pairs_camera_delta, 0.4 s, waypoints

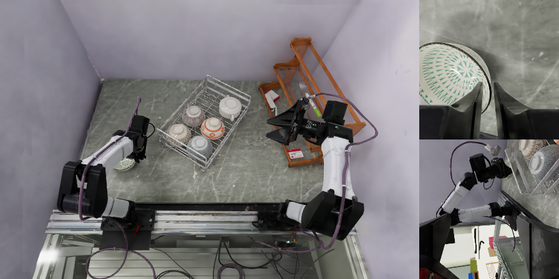R 209 -42 784, -89 -29 34, 19 44 88, 90. L -319 73 986, -29 14 95, 95 14 27, 16. Camera 957, 4 -52 -86

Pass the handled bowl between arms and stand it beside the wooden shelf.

R: position x=+0 y=+0 z=+1 rotation rx=+0.3 ry=-0.1 rz=+0.3 grip=+1 | L: position x=+5 y=-10 z=-24 rotation rx=-1.0 ry=+0.6 rz=-0.6 grip=-1
